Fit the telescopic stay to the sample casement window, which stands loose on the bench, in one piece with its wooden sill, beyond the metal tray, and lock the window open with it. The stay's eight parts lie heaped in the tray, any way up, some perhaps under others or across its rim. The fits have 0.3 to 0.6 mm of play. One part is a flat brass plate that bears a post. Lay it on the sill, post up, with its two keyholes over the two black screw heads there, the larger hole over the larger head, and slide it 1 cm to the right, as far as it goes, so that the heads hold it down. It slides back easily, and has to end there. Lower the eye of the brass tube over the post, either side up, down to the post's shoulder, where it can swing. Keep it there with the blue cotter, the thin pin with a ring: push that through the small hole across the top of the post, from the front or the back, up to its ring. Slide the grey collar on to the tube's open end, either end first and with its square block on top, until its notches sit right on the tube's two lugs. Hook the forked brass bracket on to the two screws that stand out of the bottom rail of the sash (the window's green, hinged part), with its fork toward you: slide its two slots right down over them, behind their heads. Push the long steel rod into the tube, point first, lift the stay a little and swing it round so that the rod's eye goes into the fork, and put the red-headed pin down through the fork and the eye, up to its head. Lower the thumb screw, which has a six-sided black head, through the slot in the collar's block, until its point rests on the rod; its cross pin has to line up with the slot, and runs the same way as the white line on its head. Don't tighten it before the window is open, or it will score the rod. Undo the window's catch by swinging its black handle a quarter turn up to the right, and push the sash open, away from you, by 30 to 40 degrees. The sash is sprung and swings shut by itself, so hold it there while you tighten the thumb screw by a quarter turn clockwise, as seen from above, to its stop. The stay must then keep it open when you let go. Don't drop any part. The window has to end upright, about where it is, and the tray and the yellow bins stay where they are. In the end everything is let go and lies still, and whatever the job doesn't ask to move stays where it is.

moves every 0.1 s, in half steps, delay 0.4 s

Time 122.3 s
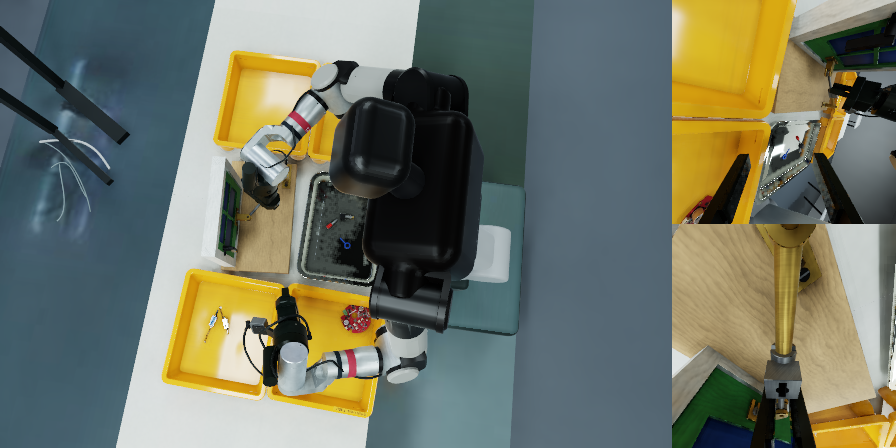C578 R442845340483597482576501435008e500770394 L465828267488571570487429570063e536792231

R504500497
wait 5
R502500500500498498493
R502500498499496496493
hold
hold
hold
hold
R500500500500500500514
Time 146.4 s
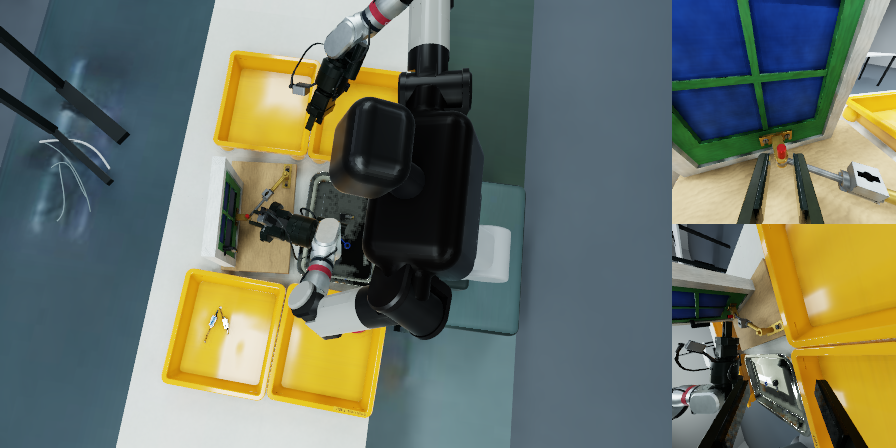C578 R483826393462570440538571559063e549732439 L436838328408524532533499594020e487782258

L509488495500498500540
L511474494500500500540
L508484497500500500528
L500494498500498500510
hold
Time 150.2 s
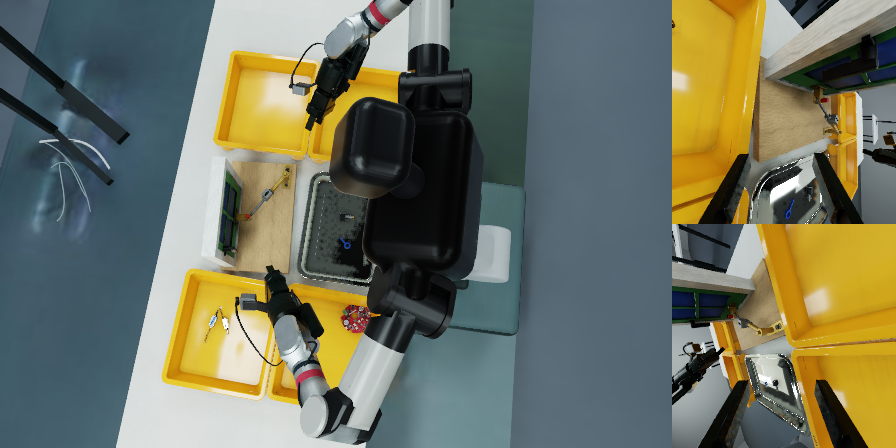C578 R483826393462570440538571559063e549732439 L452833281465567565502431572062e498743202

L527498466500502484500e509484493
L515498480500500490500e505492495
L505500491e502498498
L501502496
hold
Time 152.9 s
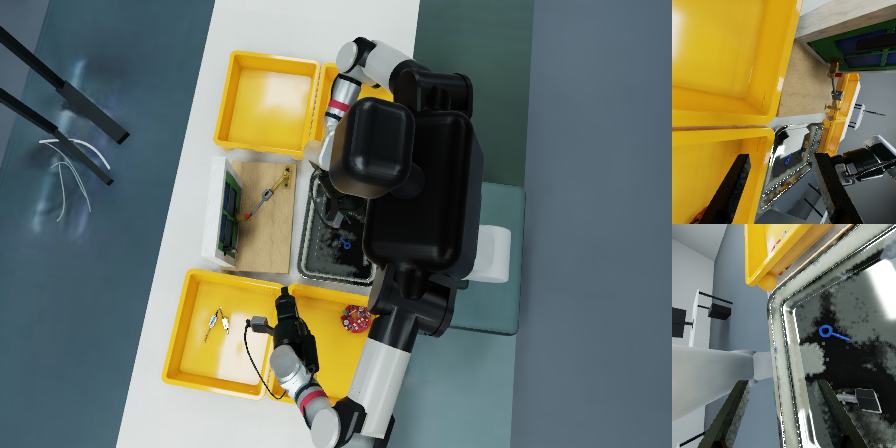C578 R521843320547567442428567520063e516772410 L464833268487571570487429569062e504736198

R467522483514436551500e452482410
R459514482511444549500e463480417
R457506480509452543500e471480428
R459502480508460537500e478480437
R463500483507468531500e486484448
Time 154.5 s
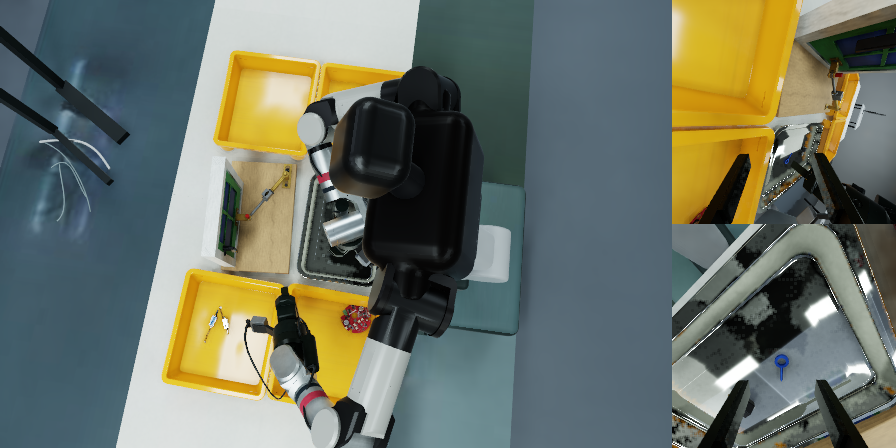C578 R508852309500600500426500433063e492767368 L464833268487571570487429569062e504736198

R504506497e495492491
R502506498e495490491
R498504498
R502504498
R504504497
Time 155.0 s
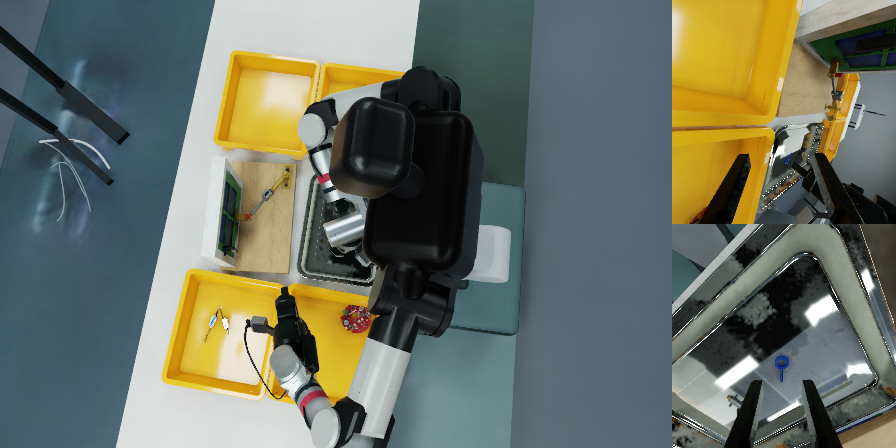C578 R508853309500600500426500433035e492767367 L464833268487571570487429569062e504736198

R504506499
R502506498
R502506498500498498500
R504506497
R504506499
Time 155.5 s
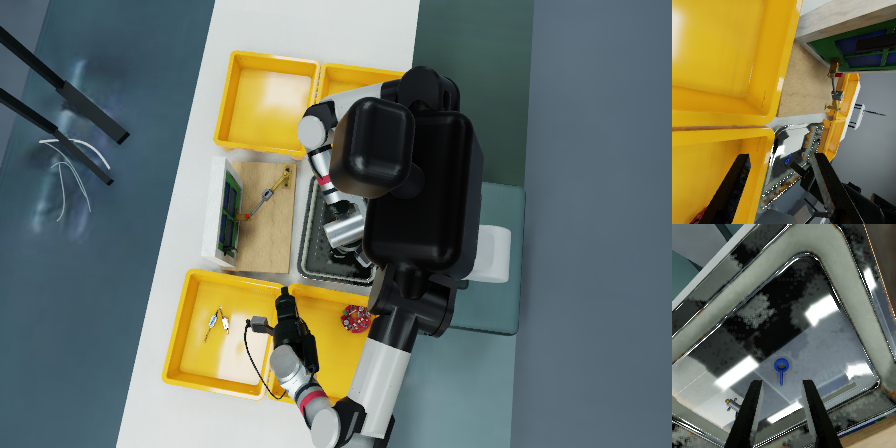C578 R508854308499600500426500433035e492766366 L464833268487571570487429569063e504736198

R504506497
R502504498
R502504500
R502506500
R502506500
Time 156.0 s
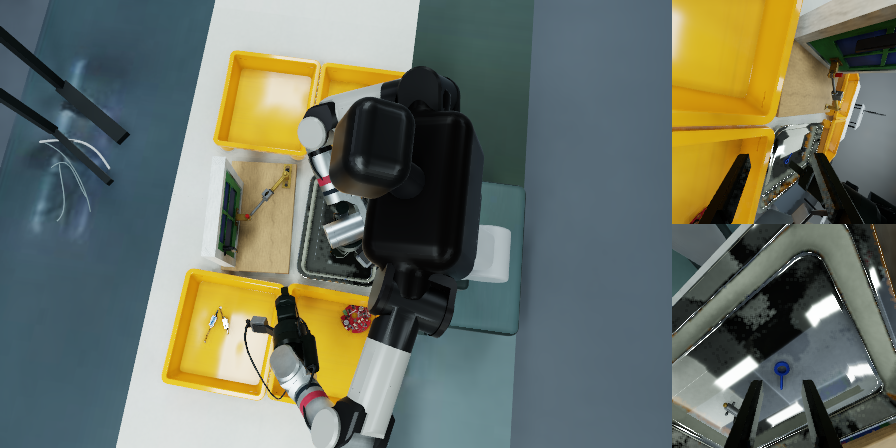C578 R508856308500600500426500432035e492767366 L464833268487571570487429569063e504736198

R502506498
R502506498
R502506500
R502506500
R502506498e509512503
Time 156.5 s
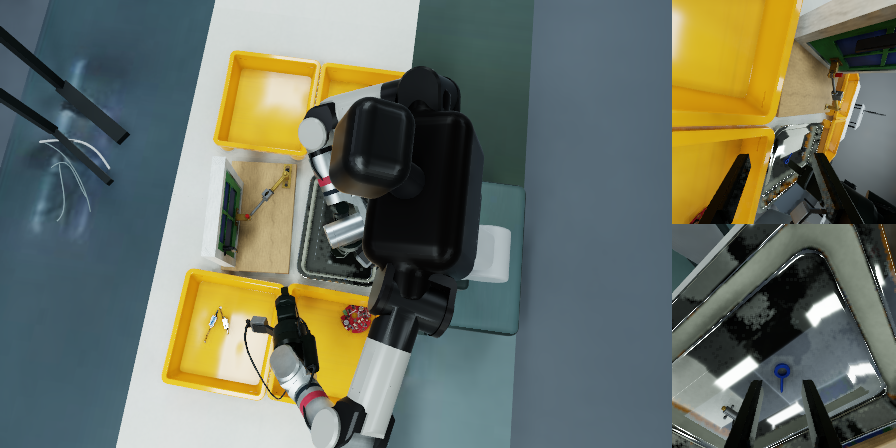C578 R508857308500600500426500432035e493767366 L464833268487571570487429569063e504736198

R502506498e510514502
R502506498
R500504500
R502504498
R502506498
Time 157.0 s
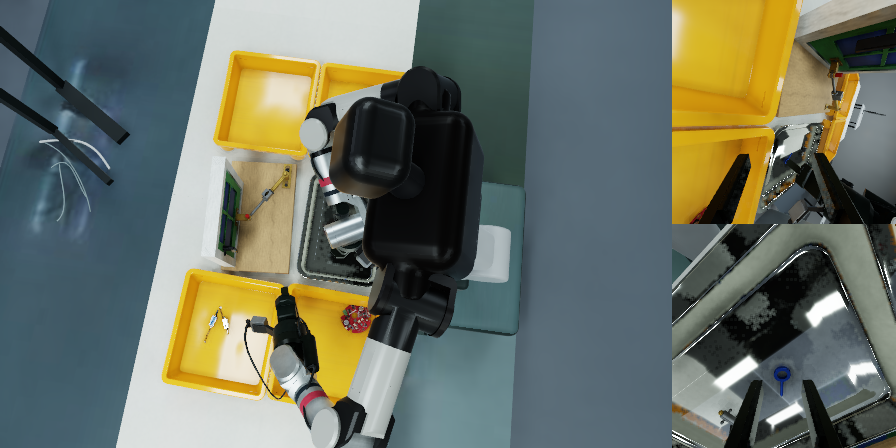C578 R509858308500600500427500432035e494768366 L464833268487571570487429569063e504736198

R502506498
R502506500
R502506500
R502506500
R502506498
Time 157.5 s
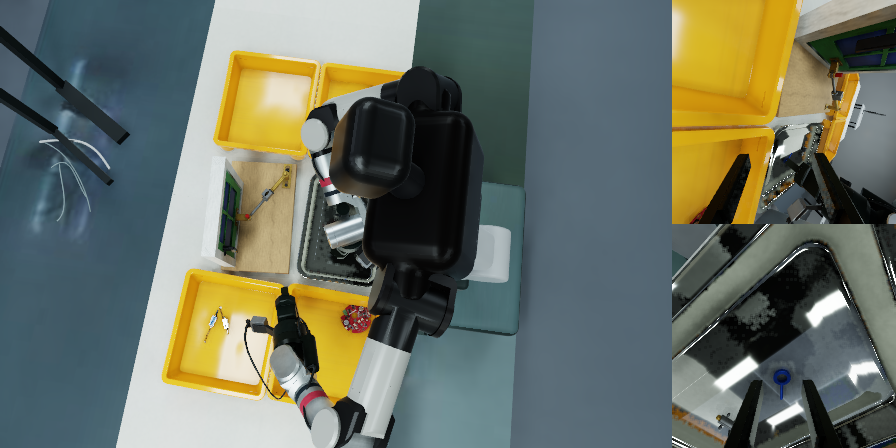C578 R508859308500600500426500432035e494769366 L464833268487571570487429569063e504736198

R502504498
R502504498e509512503
R502506500e511512504
hold
R498502500
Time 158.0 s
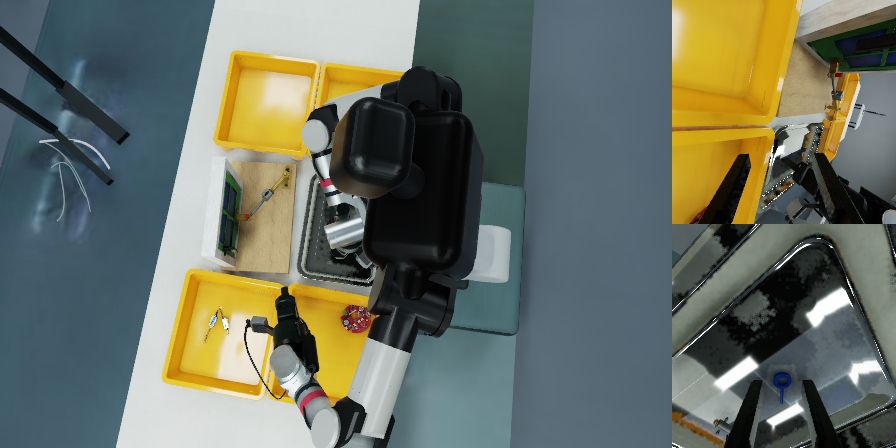C578 R508860308500600500426500432035e495770366 L464833268487571570487429569063e504736198

R498504500
R500504500
R500504500
R500506500
R500500500
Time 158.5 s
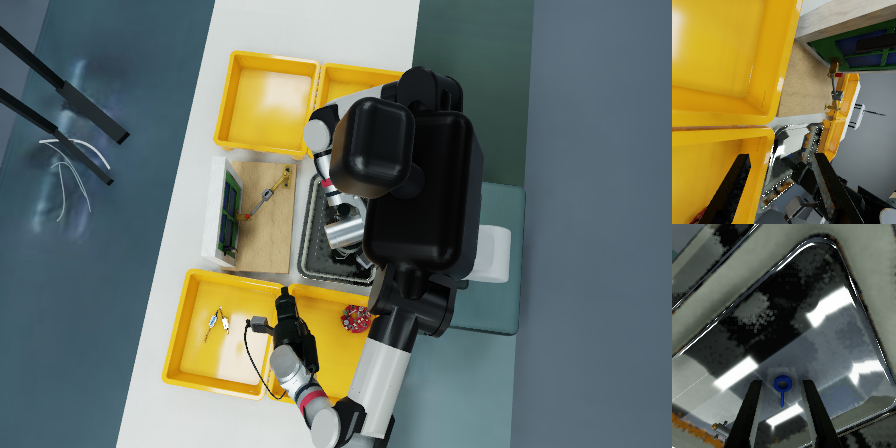C578 R509861308500600500427500432035e496772366 L464833268487571570487429569063e504736198

hold
R500498500
R500496502
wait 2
R498500500
R498502498
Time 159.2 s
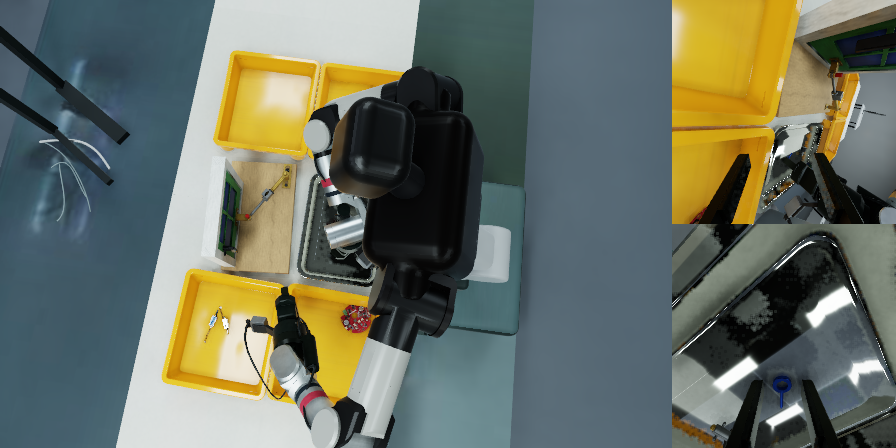C578 R509861308500600500427500432034e496772366 L464833268487571570487429569063e504736198

R498502500500500500466
R500500498500500500466
R502500498500500500481
R502500498500500500482
R502500498500500500482
hold
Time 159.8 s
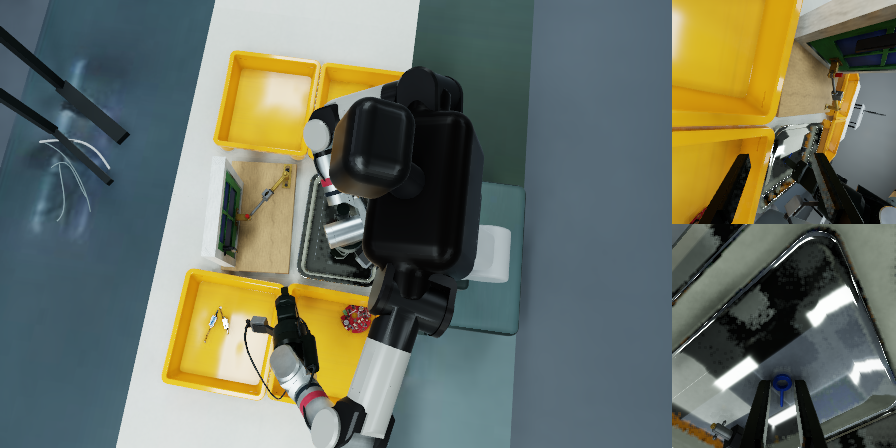C578 R508862308500600500426500432019e496771366 L464833268487571570487429569063e504736198

R500494500
R500490500
R498480500
R498474502
R498468500
R498466500
R498466500
R498466500e477466495
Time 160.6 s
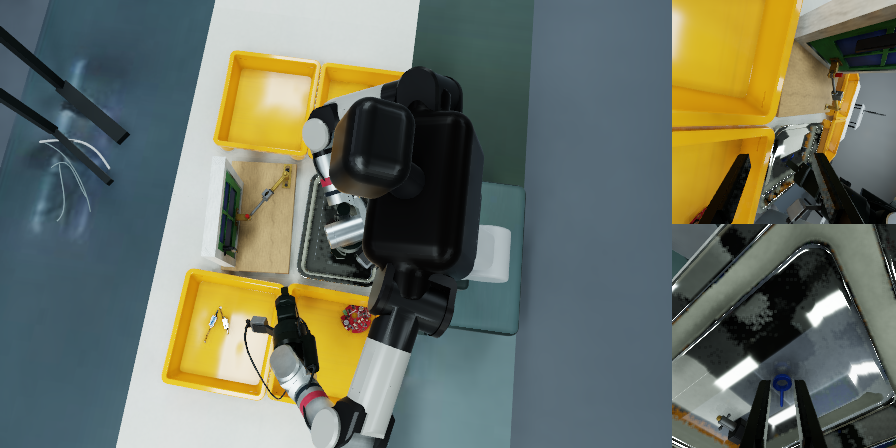C578 R509859308500600500426500432019e495770366 L464833268487571570487429569063e504736198

R498480500e481472493
R496494503
hold
hold
hold
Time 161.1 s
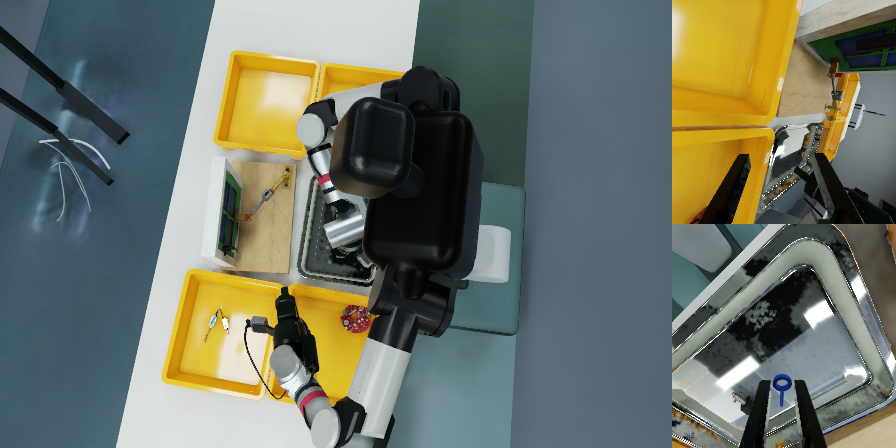C578 R509850308500600500426500433019e492766367 L464833268487571570487429569063e504736198

R497502505e498498502
R490502514502494500490e497496509
R482504525502488500490e494492517
R473506534504486499490e492486528
R466506546504482497490e489482534
R460504555504480497490e488476542
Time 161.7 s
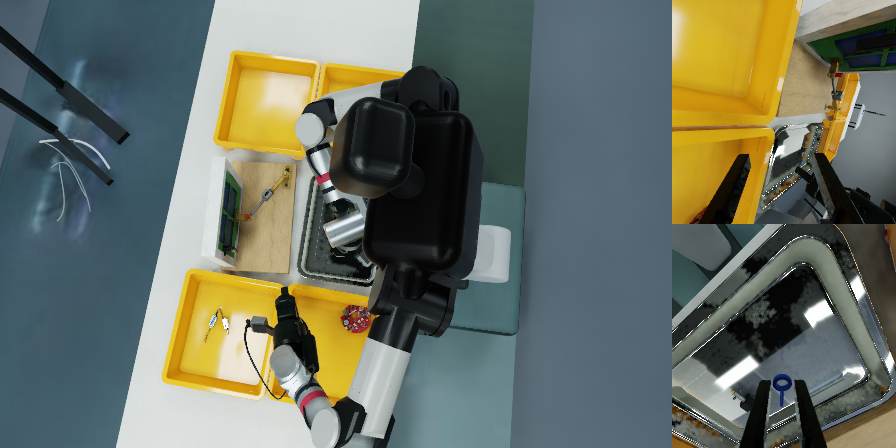C578 R508850309500600500427500432019e490764367 L464833268487571570487429569063e504736198

R455502563504478497490e489472546
R453500566504474497490e491470550
R450498572504474497490e494468554
R453494574502474498490e496464555
R451490574500474498490e498460557
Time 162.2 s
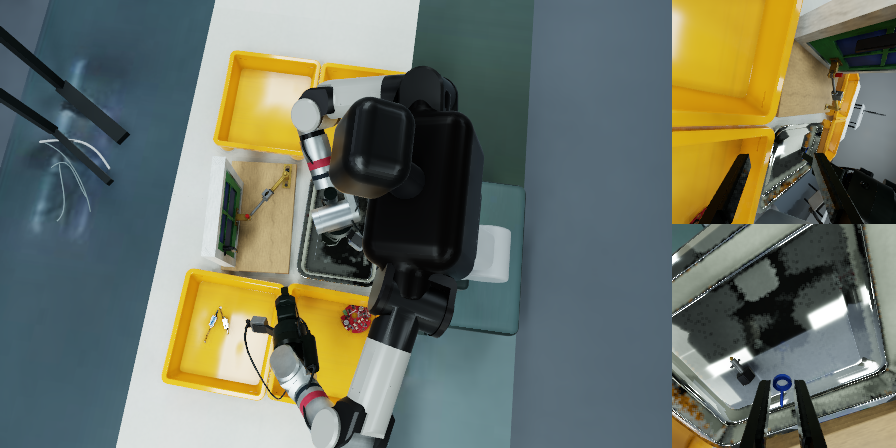C578 R500851320502600503440504420019e488760376 L464833268487571570487429569063e504736198

R452488572500476498490e502460554
R454484572500476500490e504460552
R458482567498476500490e508462551
R461482563496480501490e511464549
R464482558496482501490e513466543
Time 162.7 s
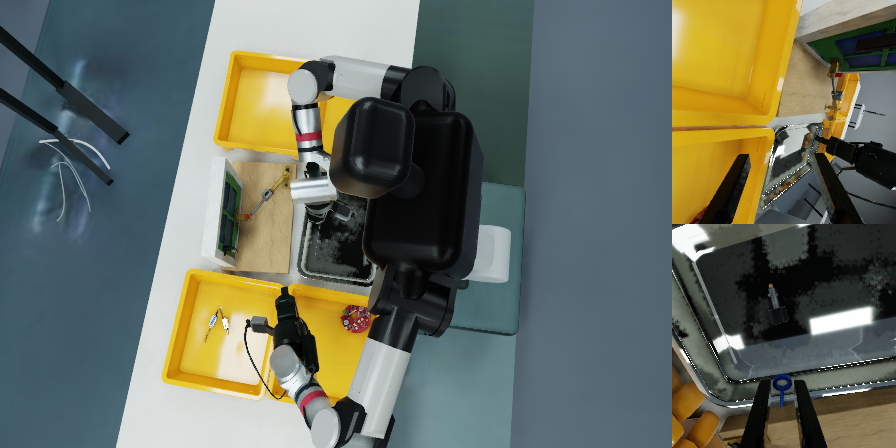C578 R488850338504600505463506407019e487751389 L464833268487571570487429569063e504736198

R469482551498482502490e512468537
R472482543498486502490e511472531
R481484535496488503490e512478526
R484488527498492502490e509484521
R492494515e505492509
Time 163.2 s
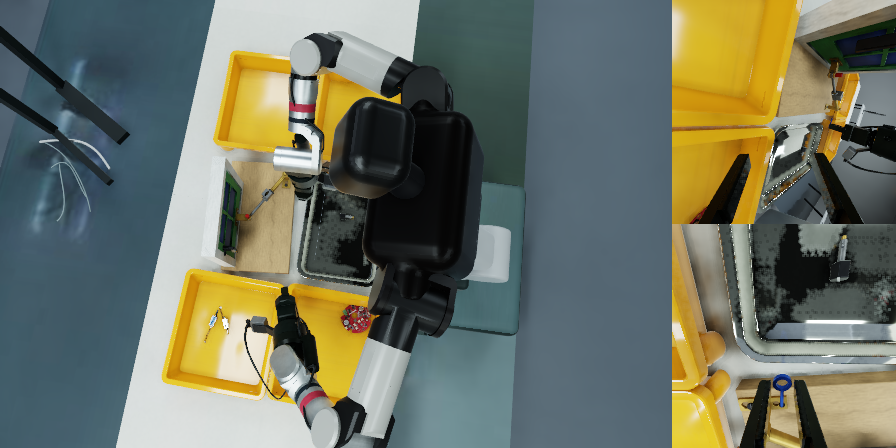C578 R477845355503600503484503401019e489741402 L464833268487571570487429569063e504736198

R495498505e501496504
hold
hold
hold
hold
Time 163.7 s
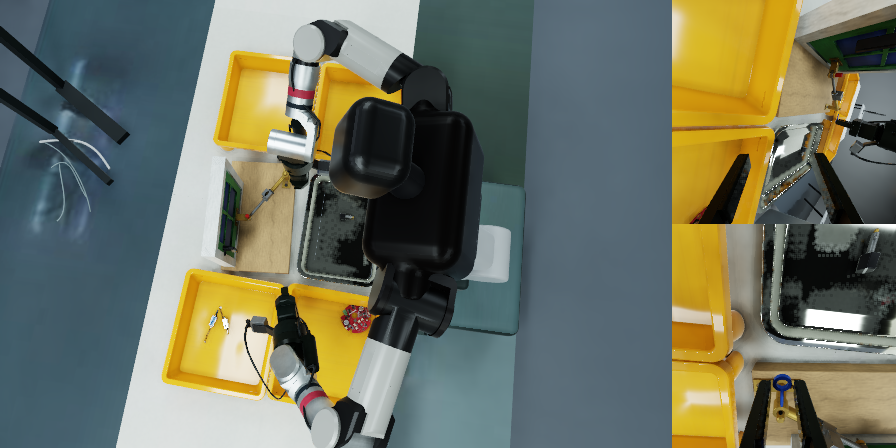C578 R474842361501600502492502400019e491737407 L464833268487571570487429569063e504736198

hold
R496502501
R494502501
Re512522512
R498502498e514526514
R498504500
R494502501
R496502501
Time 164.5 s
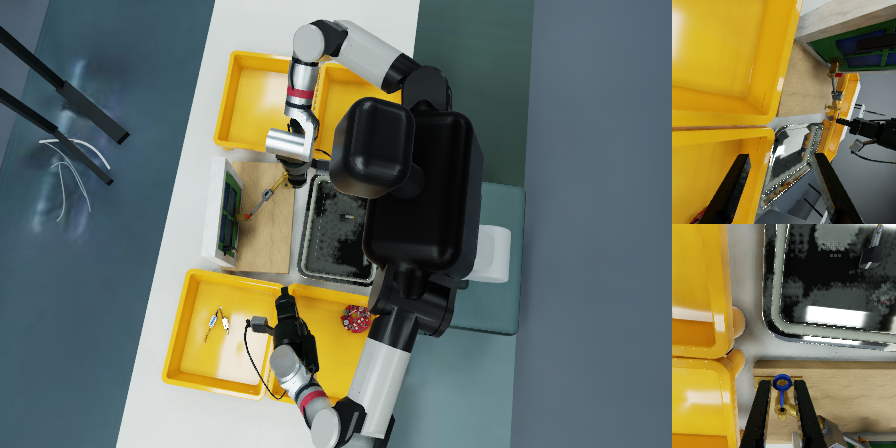C578 R472842362501600502492502400019e492737407 L464833268487571570487429569063e504736198

R498502498
R497502496
R497502496e505512503
R497502496e507514503
R498502500
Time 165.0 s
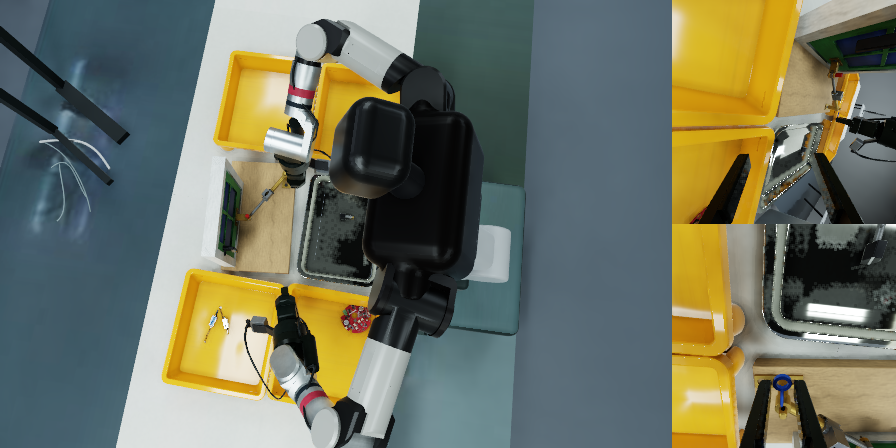C578 R471843362501600502492502400019e493740408 L464833268487571570487429569063e504736198

R496502501
R496500499
R498500498
R498500498
R496500499
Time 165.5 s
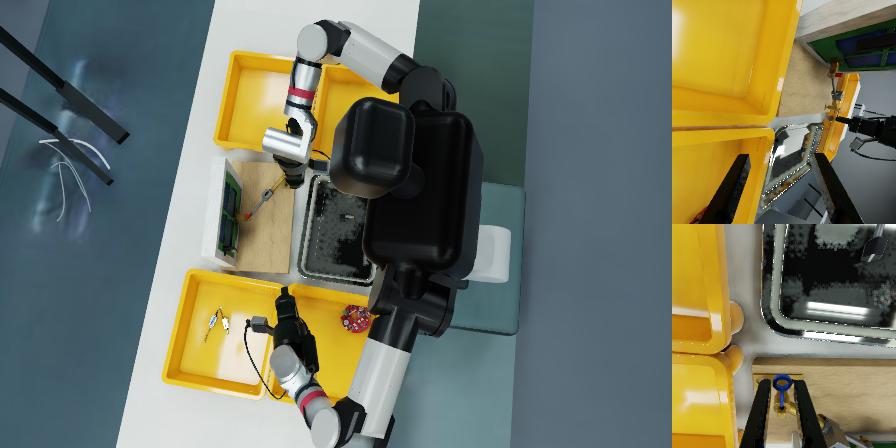C578 R470843362501600502492502400019e494742408 L464833268487571570487429569063e504736198

R494500499
R500500500
R500500500
hold
hold
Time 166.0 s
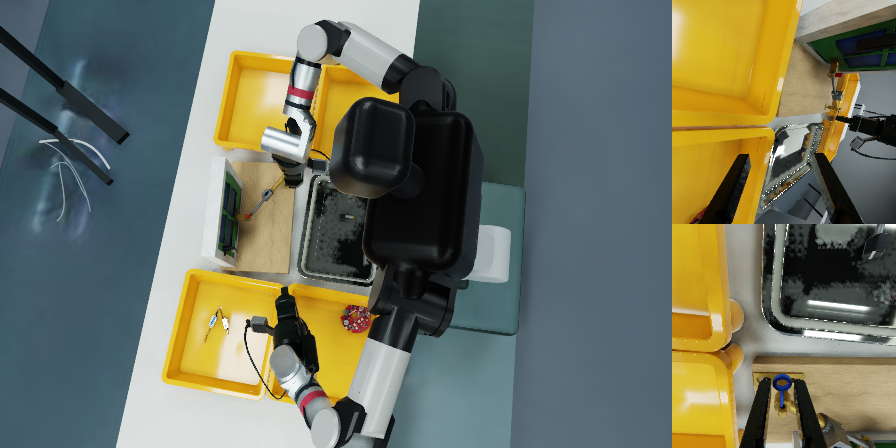C578 R470843362501600502492502400019e493742408 L464833268487571570487429569063e504736198

hold
hold
R502502500
R504502499
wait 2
R500502500
R498502500
hold
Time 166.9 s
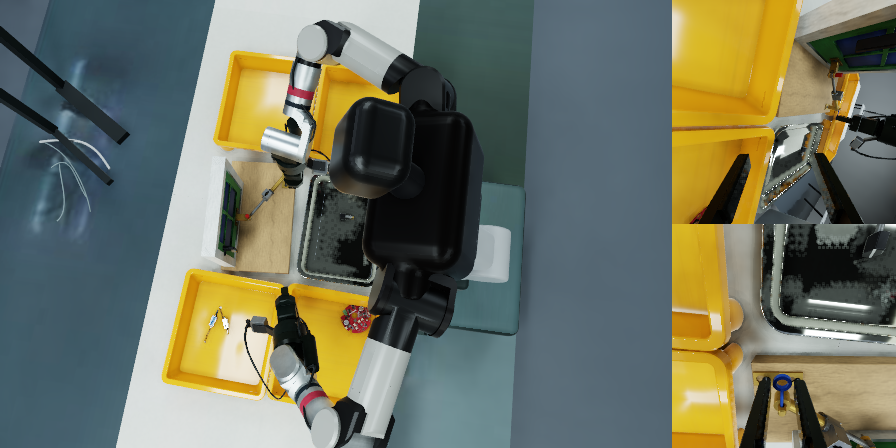C578 R470843362501600502492502400019e493742408 L464833268487571570487429569063e504736198

R500500500
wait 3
R500500498
R497498496
R498498498
R498498500
R498498502
R498500502
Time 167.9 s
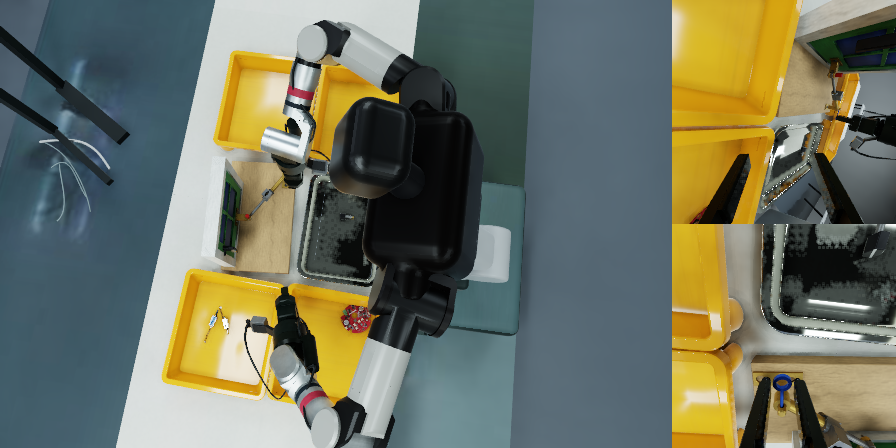C578 R469843362501600502492502400019e493742408 L464833268487571570487429569063e504736198

R498502500
hold
R498502498
hold
R498500498
R498498498
hold
R498500500
R496500501
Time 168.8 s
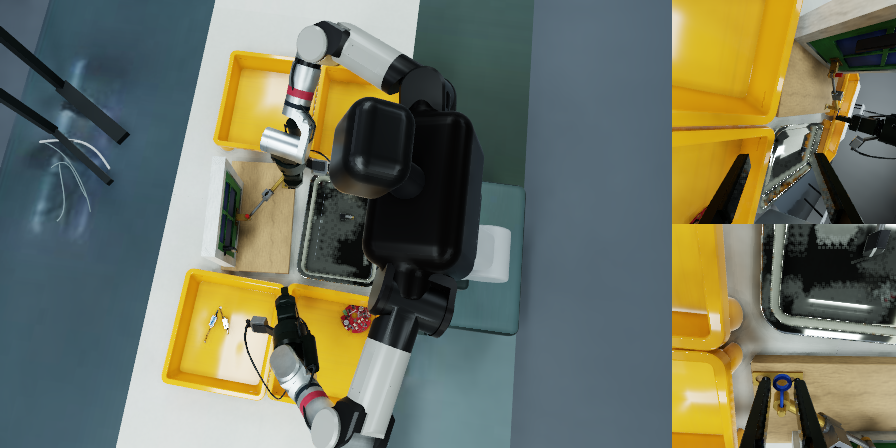C578 R469844362501600502492502400019e493742408 L464833268487571570487429569063e504736198

R494500501
R494500501
R496500501
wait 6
R494500501
R492500501
R492500501
R494498499
R494498499
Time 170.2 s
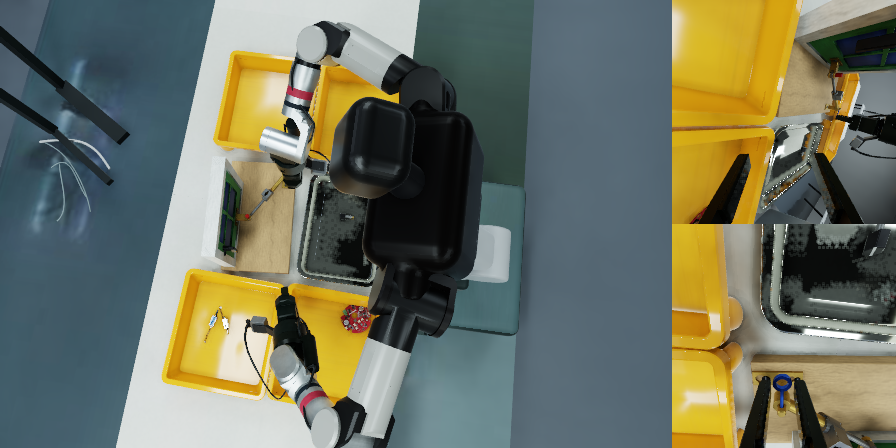C578 R469844362501600502492502400019e493742408 L464833268487571570487429569063e504736198

R494498499
R496498499
R496498499
R494498499
R494498501
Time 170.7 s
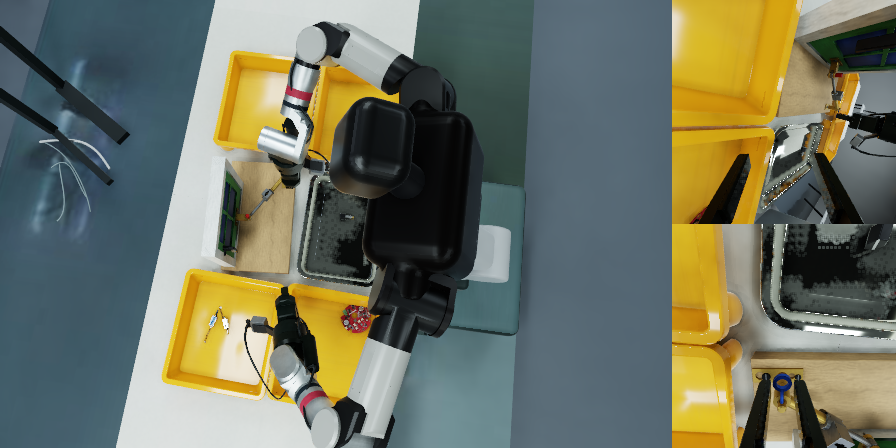C578 R467844362501600502492502400019e493742407 L464833268487571570487429569063e504736198

R494498501
R494500499
R492500499
R494498501
R496500501
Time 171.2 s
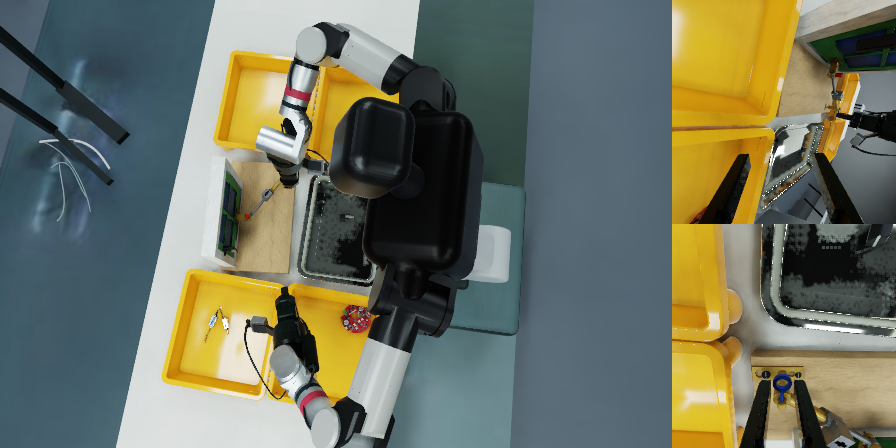C578 R466844362501600502492502400019e493742407 L464833268487571570487429569063e504736198

R496500499
R494500499
R494500501
R494500501
R496500501
